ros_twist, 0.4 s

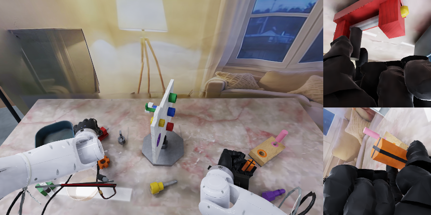R 393 -326 107, -9 -86 -50, -99 12 -3, 20, tips -11 -133 178, -12 -169 181, -18 -134 104, -4 -136 98, 14 -135 95. L 603 286 62, 62 -46 -64, 60 80 1, 13, tips 17 142 191, 14 166 179, 1 131 108, 14 131 99, 30 132 94. Camera 91 -13 720, 71 0 -71, 1 -100 0

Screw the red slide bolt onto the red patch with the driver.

right_twist: {linear: {x: -0.001, y: -0.001, z: 0.020}, angular: {x: 0.00, y: 0.01, z: 0.00}}
right_gripper: {position: 0.000}
right_thumb: {thumb_x: 0.000, thumb_y: 0.000, thumb_z: 0.000}
right_index: {index_x: 0.000, index_y: 0.000, index_z: 0.000}
right_middle: {middle_x: 0.000, middle_y: 0.000, middle_z: 0.000}
right_ring: {ring_x: 0.000, ring_y: 0.000, ring_z: 0.000}
right_little: {little_x: 0.000, little_y: 0.000, little_z: 0.000}
left_twist: {linear: {x: 0.000, y: -0.007, z: 0.042}, angular: {x: -0.04, y: 0.01, z: 0.00}}
left_gripper: {position: 0.000}
left_thumb: {thumb_x: 0.000, thumb_y: 0.000, thumb_z: 0.000}
left_index: {index_x: 0.000, index_y: 0.000, index_z: 0.000}
left_middle: {middle_x: 0.000, middle_y: 0.000, middle_z: 0.000}
left_ring: {ring_x: 0.000, ring_y: 0.000, ring_z: 0.000}
left_little: {little_x: 0.000, little_y: 0.000, little_z: 0.000}
